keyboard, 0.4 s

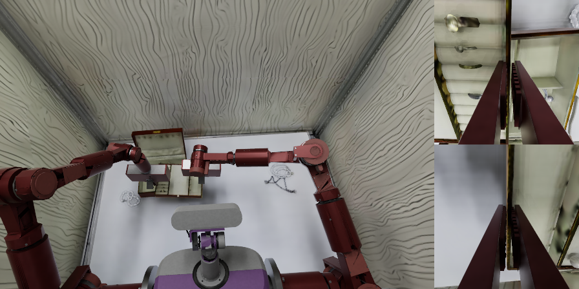R -77 1036 400, -4 100 4, -100 -4 0, 4. L -290 1033 374, 0 100 1, -100 0 0, 3. Camera 1142, -1 87 49, 100 1 0

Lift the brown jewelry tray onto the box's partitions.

R> a20 w11 q1 x4 L> a20 w8 q1 x3
